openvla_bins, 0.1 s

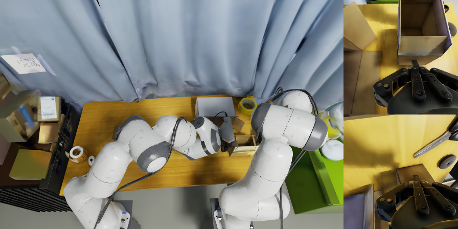R 492 172 1236, -49 64 59, 2 69 -73, 0. L 327 181 1233, 59 42 69, 2 85 -53, 0. Camera 1202, 0 -53 -85

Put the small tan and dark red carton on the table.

132 128 128 128 128 128 0 122 127 127 128 128 128 1
